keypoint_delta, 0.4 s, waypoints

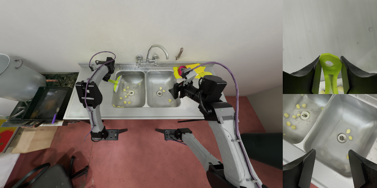R 208 458 227, -44 51 74, 86 1 50, 63. L -352 655 425, -72 68 15, 19 -2 98, 35. Camera 883, 0 93 38, 100 0 0

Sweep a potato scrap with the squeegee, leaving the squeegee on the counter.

R500500500504500503496499498 L535467501487489478498488547
